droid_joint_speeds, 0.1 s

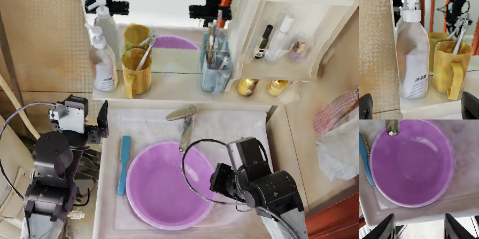R joints 20 78 99 -86 -2 39, 255 -152 298, 38 17 -91, -25 -93 -28, 46. L joints -9 70 69 -2 1 0, 411 181 408, 98 -18 -5, -18 -98 1, 82. Camera -8 28 1058, 50 -9 -86, -3 -100 9

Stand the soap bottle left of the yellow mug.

[0.00, 0.00, 0.00, 0.00, 0.00, 0.00, 0.53, 0.00, -0.02, 0.00, -0.01, 0.00, 0.00, 0.16]
